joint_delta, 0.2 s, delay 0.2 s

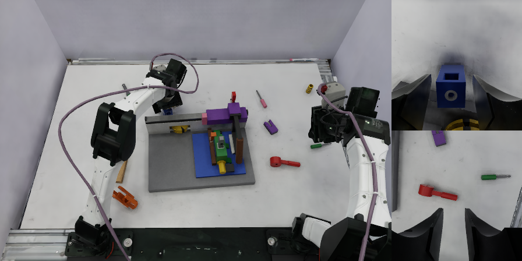R joints -17 66 66 -53 -18 -22, 275 -350 209, 63 13 -77, 19 -98 -1, 28. L joints -26 136 115 -49 -22 -43, 489 123 42, 46 20 -87, 39 -92 -1, 55. Camera -168 9 954, 52 0 -86, -1 -100 0

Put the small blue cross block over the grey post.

R500500500500500500499 L500499499501500500458
